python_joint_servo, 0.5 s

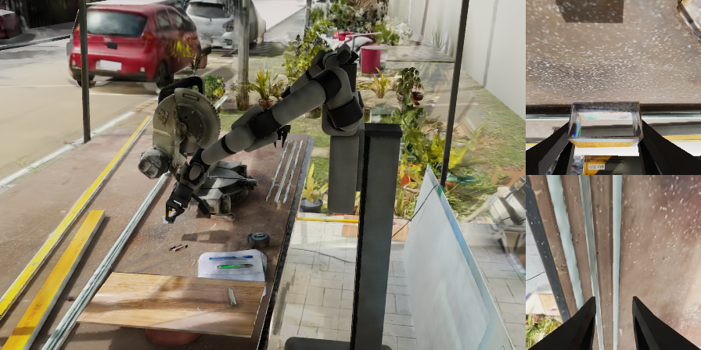R joints -70 78 -98 -64 -4 -19 -42, 271 -585 129, 0 -14 -99, 100 -1 1, 29. L joints -64 30 -83 -68 -68 -19 -32, 563 157 88, 50 2 -86, -6 100 -1, 48. Camera 12 1789 853, 13 -93 -34, -99 -14 0
right.servo_j([-1.221, 1.368, -1.710, -1.121, -0.064, -0.338, -0.734])
right.gripper.move(0.029)
left.servo_j([-1.126, 0.518, -1.445, -1.189, -1.184, -0.327, -0.552])
left.gripper.move(0.048)

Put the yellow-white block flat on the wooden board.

right.gripper.move(0.030)
left.servo_j([-1.149, 0.610, -1.473, -1.254, -1.153, -0.303, -0.564])
left.gripper.move(0.006)
